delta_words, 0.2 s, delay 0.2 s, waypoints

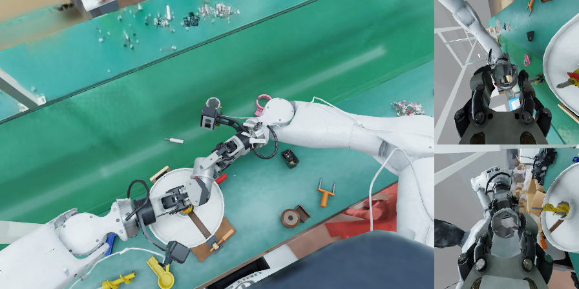R -35 611 146, -79 -14 -60, -11 99 -8, 54. L -42 607 91, 88 30 37, -30 95 -4, 53. Camera 910, 0 95 33, 100 0 0

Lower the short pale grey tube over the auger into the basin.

R up 1 tipaway 0 close 41 L down 1 tipaway 0 close 41
